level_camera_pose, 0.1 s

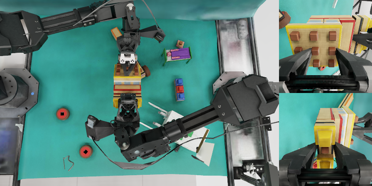R -8 644 91, -3 70 71, 0 -71 70, 31. L -13 648 205, -1 71 -70, 3 -70 -71, 45. Camera 826, 5 98 18, 100 -5 0
R498661273497570571500429570031 L497662301499571430503430429045

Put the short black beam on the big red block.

R498663275498570571501429570000 L497662300500571430502430429000
